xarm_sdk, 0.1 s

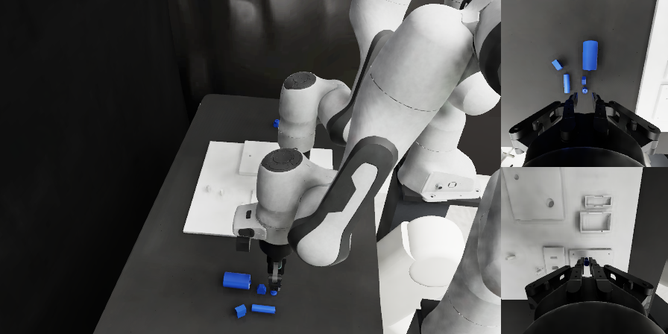R 366 -106 52, 0 -1 -100, -100 -4 0, 12. L 380 188 61, 0 0 -100, 4 -100 0, 32. Camera 345 798 880, 11 -76 -64, -99 -15 0
right.set_servo_cartesian([365.9, -105.6, 51.9, 179.8, -0.3, -87.8])
right.set_gripper_position(117)
left.set_servo_cartesian([379.7, 187.5, 61.2, 179.8, 0.1, 2.0])
left.set_gripper_position(317)

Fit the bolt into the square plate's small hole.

right.set_servo_cartesian([368.5, -104.3, 45.9, 180.1, -0.1, -87.9])
right.set_gripper_position(1)
left.set_servo_cartesian([379.5, 187.5, 60.9, 179.8, 0.0, 2.1])
left.set_gripper_position(319)
